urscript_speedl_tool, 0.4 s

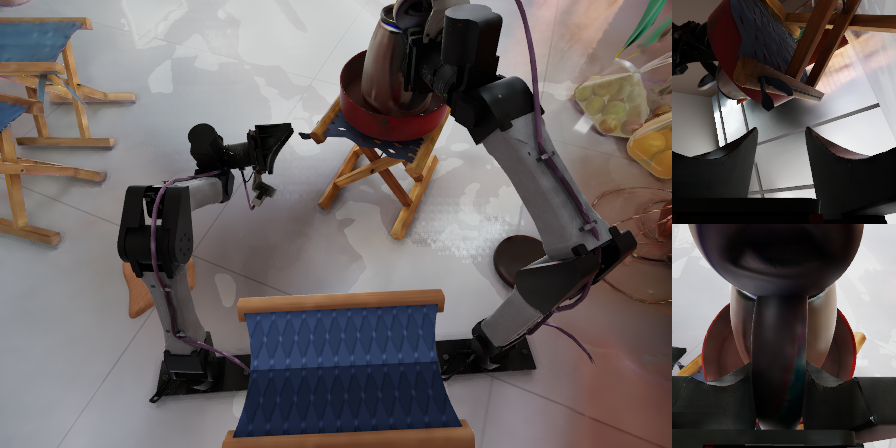R 138 412 600, -22 22 95, 97 0 22, 33. L -123 583 610, 99 -4 16, -5 82 57, 51. Camera 850, -2 85 52, 100 2 0

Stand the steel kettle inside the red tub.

speedl(in_tool([-0.003, 0.000, 0.003, 0.00, 0.01, 0.00]), a=5) # right
rq_move(255) # right
speedl(in_tool([0.000, 0.000, 0.000, 0.00, 0.00, 0.00]), a=5) # left
rq_move(103) # left
